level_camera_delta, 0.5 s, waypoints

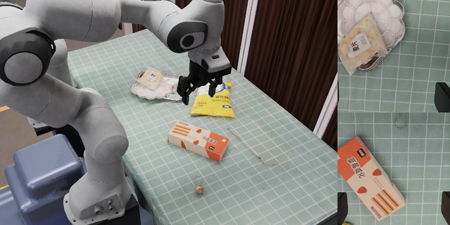R 91 721 849, -3 100 -1, -89 -3 -46, 85. L -153 703 1284, 1 100 0, -88 1 -48, 85. Camera 1029, 0 68 74, 100 0 0

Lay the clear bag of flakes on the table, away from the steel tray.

L517525493481479495500
